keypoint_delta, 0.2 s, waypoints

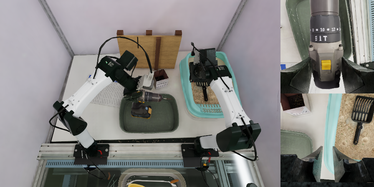R 263 697 509, -7 75 65, 99 0 11, 21. L -33 680 388, 60 79 -13, -19 -2 -98, 52. Camera 949, -3 86 51, 100 3 0

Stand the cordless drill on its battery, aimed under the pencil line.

R500500500496500500504500501 L503503503508501543492499461
